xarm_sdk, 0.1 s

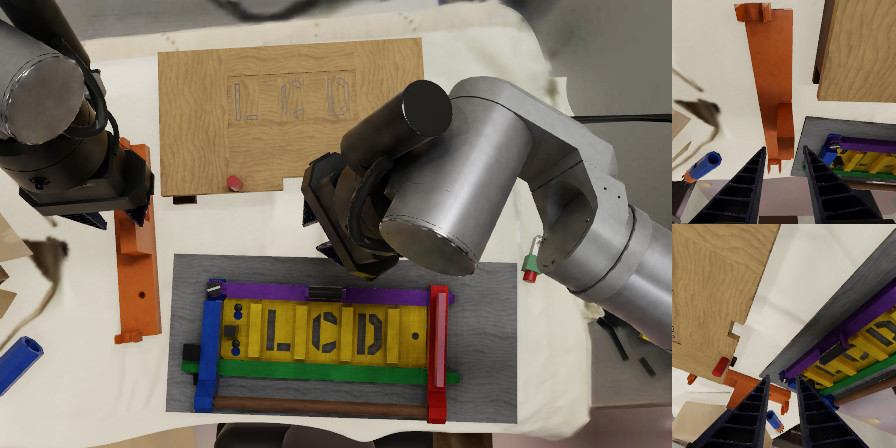R 355 5 100, -3 30 -95, -85 -51 -13, 28. L 372 225 75, -25 -4 -97, 10 -100 1, 39. Camera 304 1 749, 10 -3 -100, 0 -100 3
right.set_servo_cartesian([355.4, 5.0, 100.1, -172.0, 15.4, -57.1])
right.set_gripper_position(228)
left.set_servo_cartesian([371.5, 224.9, 74.5, 179.1, 14.6, 5.4])
left.set_gripper_position(323)

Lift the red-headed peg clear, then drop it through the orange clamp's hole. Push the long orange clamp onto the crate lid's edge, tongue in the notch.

right.set_servo_cartesian([377.1, 26.7, 102.9, -173.5, 19.5, -66.6])
right.set_gripper_position(233)
left.set_servo_cartesian([371.6, 224.8, 74.6, 179.1, 14.6, 5.3])
left.set_gripper_position(326)
